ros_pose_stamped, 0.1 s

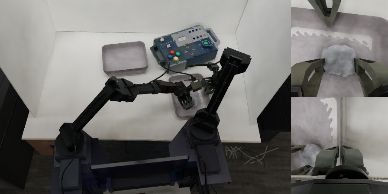R 258 -394 25, 0 32 -95, 1 -95 -32, 2. L 221 -304 28, 8 -54 -84, -99 -15 0, 51. Camera -425 15 1233, 50 -6 -86, -12 -99 0
right_pose: {position: {x: 0.2581, y: -0.3945, z: 0.0248}, orientation: {x: -0.987, y: -0.007, z: 0.000, w: 0.163}}
right_gripper: {position: 0.0018}
left_pose: {position: {x: 0.2211, y: -0.3039, z: 0.0285}, orientation: {x: 0.728, y: -0.625, z: 0.213, w: 0.185}}
left_gripper: {position: 0.0508}

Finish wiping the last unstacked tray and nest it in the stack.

right_pose: {position: {x: 0.2554, y: -0.3914, z: 0.0244}, orientation: {x: -0.986, y: -0.008, z: 0.006, w: 0.168}}
right_gripper: {position: 0.0000}
left_pose: {position: {x: 0.2206, y: -0.3024, z: 0.0372}, orientation: {x: 0.729, y: -0.626, z: 0.208, w: 0.184}}
left_gripper: {position: 0.0302}
